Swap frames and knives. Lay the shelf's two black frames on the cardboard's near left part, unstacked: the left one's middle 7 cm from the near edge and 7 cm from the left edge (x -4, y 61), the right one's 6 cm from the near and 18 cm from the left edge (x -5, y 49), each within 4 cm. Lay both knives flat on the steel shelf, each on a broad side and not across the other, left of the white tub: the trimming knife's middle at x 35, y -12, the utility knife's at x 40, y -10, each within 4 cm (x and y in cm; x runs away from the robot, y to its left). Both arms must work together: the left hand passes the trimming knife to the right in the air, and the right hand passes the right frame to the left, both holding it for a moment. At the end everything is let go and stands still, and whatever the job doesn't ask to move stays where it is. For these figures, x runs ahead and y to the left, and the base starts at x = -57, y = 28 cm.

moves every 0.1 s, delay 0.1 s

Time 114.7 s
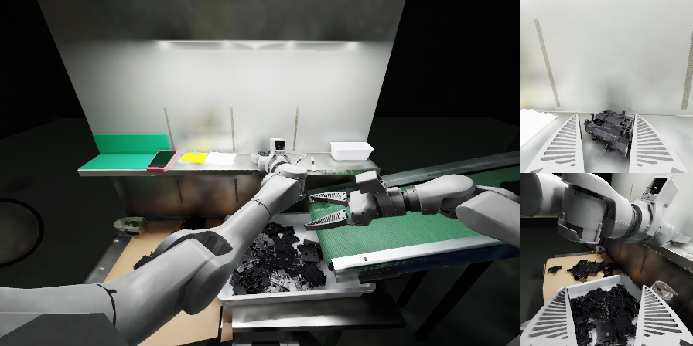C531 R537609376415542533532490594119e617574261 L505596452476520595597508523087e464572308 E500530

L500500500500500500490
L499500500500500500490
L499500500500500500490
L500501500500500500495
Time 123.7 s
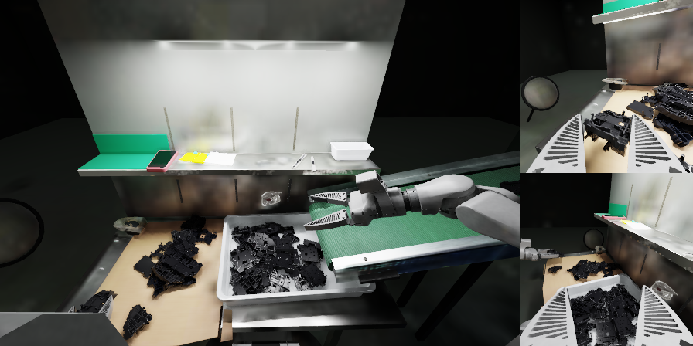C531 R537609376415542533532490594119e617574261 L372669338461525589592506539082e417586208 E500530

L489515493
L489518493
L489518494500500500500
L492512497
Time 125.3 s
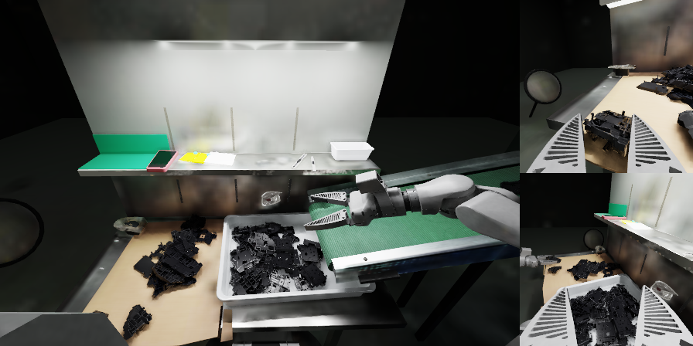C531 R537609376415542533532490594119e617574261 L366685333460525588592506540082e417594225 E500530

L503501502
L502500502
hold
hold
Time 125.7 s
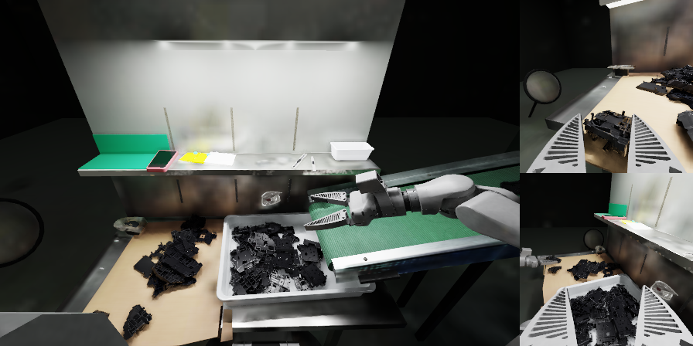C531 R537609376415542533532490594119e617574261 L366685334460525588592506539082e418594225 E500530

L501500501500500500537
L500500500500500500537
L500500500500500500522
L499500500499500500505
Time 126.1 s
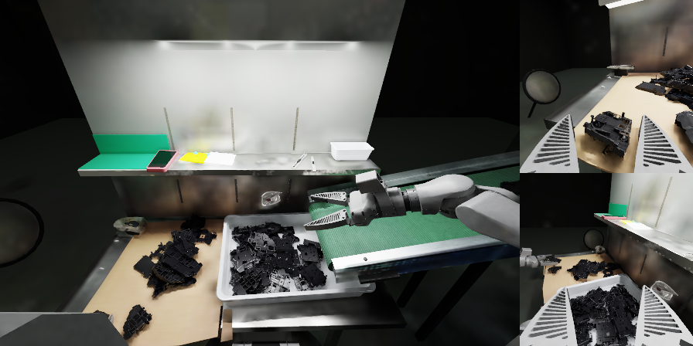C531 R537609376415542533532490594119e617574261 L367685334461524589592506539117e418594225 E500530

hold
hold
hold
L501497497
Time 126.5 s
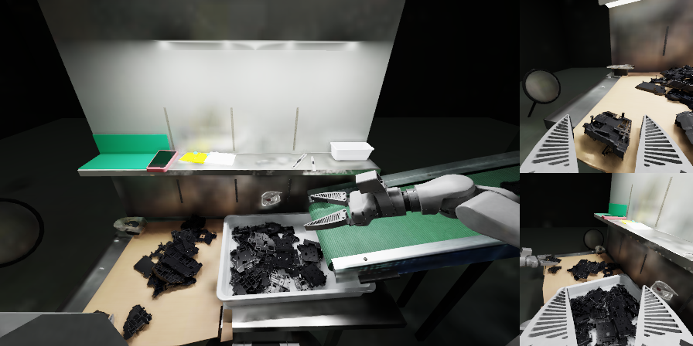C531 R537609376415542533532490594119e617574261 L367685334461525589592506539118e418593223 E500530

L502494495
L505487491
L507481487
L507474486
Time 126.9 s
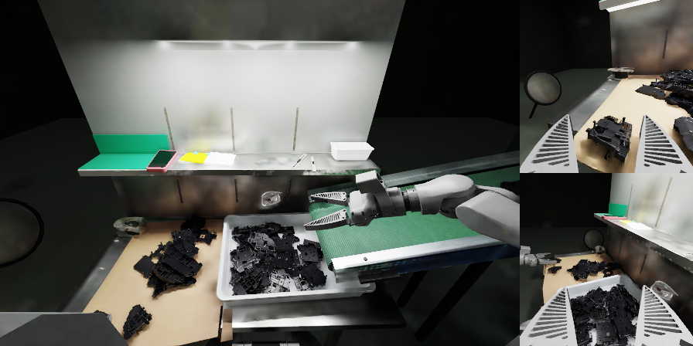C531 R537609376415542533532490594119e617574261 L368679332460524589592506539118e418590215 E500530

L506469487
L504466489
L503465489
L502479493
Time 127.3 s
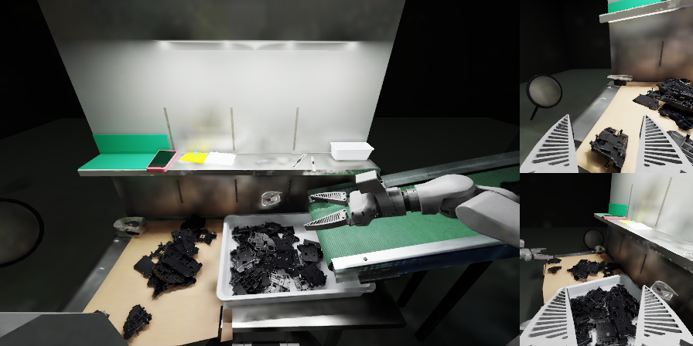C531 R537609376415542533532490594119e617574261 L369665328461525589592506539118e418583202 E500530

L501494496
hold
hold
hold
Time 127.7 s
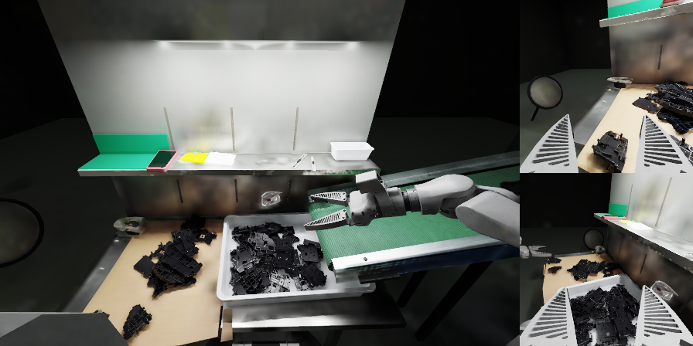C531 R537609376415542533532490594119e617574261 L370664327461525589592506539118e417580199 E500530

hold
hold
hold
hold
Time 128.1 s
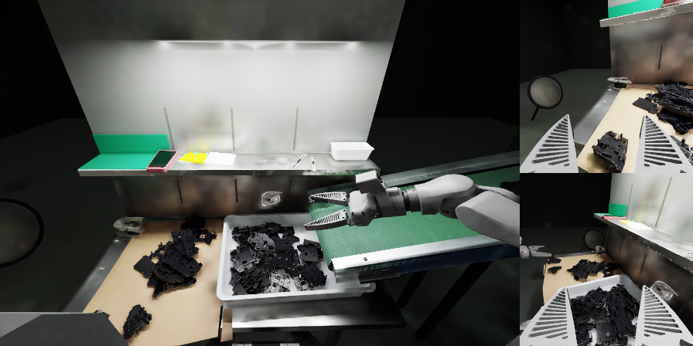C531 R537609376415542533532490594119e617574261 L370664327461525588592506539118e417580199 E500530

hold
hold
hold
hold
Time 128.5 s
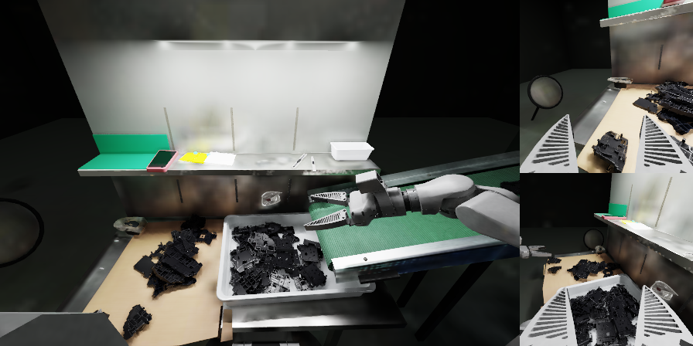C531 R537609376415542533532490594119e617574261 L370664327461525588592506539118e417580199 E500530

hold
hold
hold
hold
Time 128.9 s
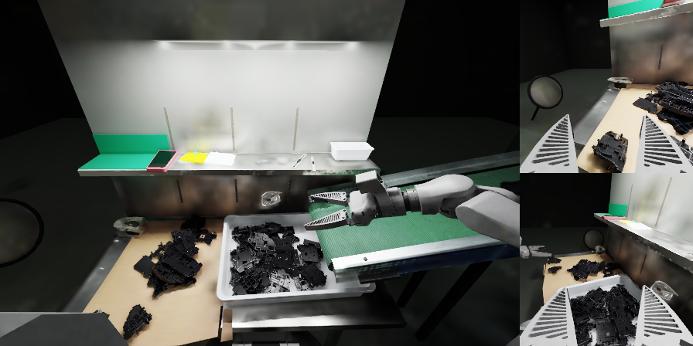C531 R537609376415542533532490594119e617574261 L370664327461525588592506539118e417580199 E500530

hold
hold
hold
hold
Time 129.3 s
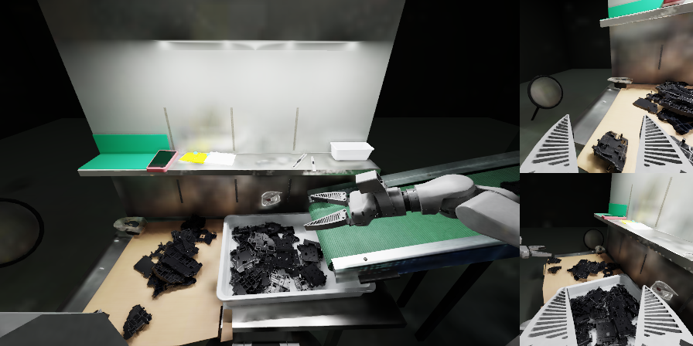C531 R537609376415542533532490594119e617574261 L370664327461525588592506539118e417580199 E500530

done
